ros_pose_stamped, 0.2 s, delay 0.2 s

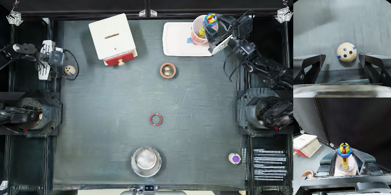R 329 -223 177, 80 57 -20, 58 -81 -1, 41. L 199 350 39, -3 -41 -91, -100 10 -1, 61. Camera 3 -6 849, 8 1 -100, 0 -100 -1
right_pose: {position: {x: 0.3291, y: -0.2230, z: 0.1774}, orientation: {x: -0.739, y: -0.235, z: -0.601, w: 0.196}}
right_gripper: {position: 0.0413}
left_pose: {position: {x: 0.1994, y: 0.3498, z: 0.0394}, orientation: {x: 0.655, y: -0.725, z: 0.145, w: 0.153}}
left_gripper: {position: 0.0612}

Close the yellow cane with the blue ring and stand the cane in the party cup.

right_pose: {position: {x: 0.3234, y: -0.2220, z: 0.1592}, orientation: {x: -0.738, y: -0.239, z: -0.598, w: 0.199}}
right_gripper: {position: 0.0000}
left_pose: {position: {x: 0.1949, y: 0.3487, z: 0.0247}, orientation: {x: 0.655, y: -0.727, z: 0.141, w: 0.154}}
left_gripper: {position: 0.0622}
